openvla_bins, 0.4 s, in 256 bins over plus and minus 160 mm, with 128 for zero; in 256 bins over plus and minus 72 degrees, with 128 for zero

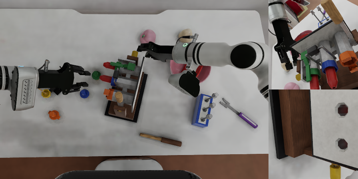R 37 -123 695, -64 -16 75, -67 -35 -65, 35. L -151 -32 637, 75 -3 66, -28 89 36, 30. Camera 782, 3 -27 -96

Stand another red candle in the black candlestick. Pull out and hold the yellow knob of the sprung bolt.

128 128 128 128 128 128 160 131 124 138 118 132 123 138
